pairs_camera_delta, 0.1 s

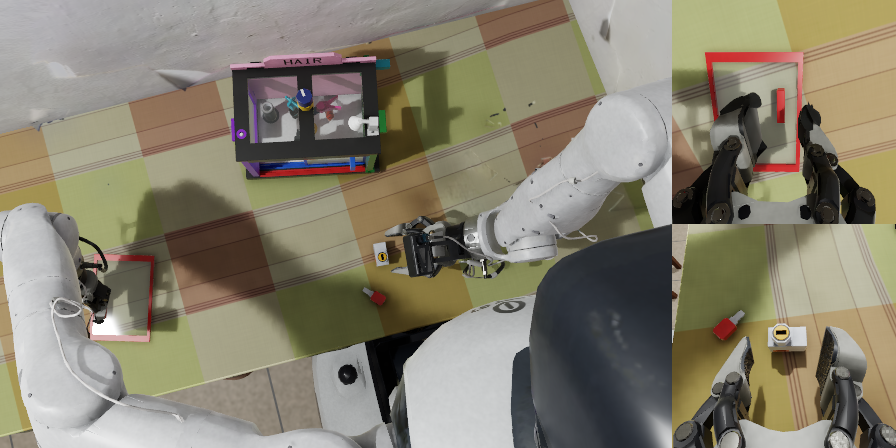R 102 51 1126, -85 18 49, -16 -98 8, 60. L -436 151 1114, 0 54 84, -100 -2 1, 31. Camera 1185, -1 -8 -100

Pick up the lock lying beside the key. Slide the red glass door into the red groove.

R: position x=-5 y=+0 z=+13 rotation rx=+0.0 ry=+0.0 rz=-0.4 grip=-1 | L: position x=+1 y=+2 z=+16 rotation rx=-0.1 ry=+0.0 rz=+0.1 grip=+1
